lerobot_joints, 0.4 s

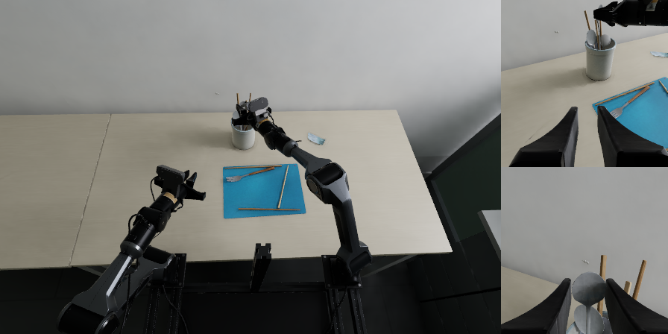R joints 32 131 -102 -1 -15 8, 564 50 228, 84 52 -18, 50 -85 -14, 31. L joints -20 42 -23 -3 11 4, 247 214 246, 86 -31 -42, -34 -94 0, 18. Camera -188 39 1046, 51 -2 -86, 0 -100 2
{"right_j1.pos": 31.7, "right_j2.pos": 130.9, "right_j3.pos": -101.5, "right_j4.pos": -1.1, "right_j5.pos": -15.3, "right_j6.pos": 8.1, "right_grip.pos": 31, "left_j1.pos": -19.9, "left_j2.pos": 42.4, "left_j3.pos": -22.8, "left_j4.pos": -3.0, "left_j5.pos": 10.6, "left_j6.pos": 3.5, "left_grip.pos": 18}

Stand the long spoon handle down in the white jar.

{"right_j1.pos": 31.7, "right_j2.pos": 132.9, "right_j3.pos": -99.6, "right_j4.pos": -1.7, "right_j5.pos": -20.2, "right_j6.pos": 8.3, "right_grip.pos": 0, "left_j1.pos": -19.9, "left_j2.pos": 42.4, "left_j3.pos": -22.8, "left_j4.pos": -3.0, "left_j5.pos": 10.6, "left_j6.pos": 3.5, "left_grip.pos": 19}
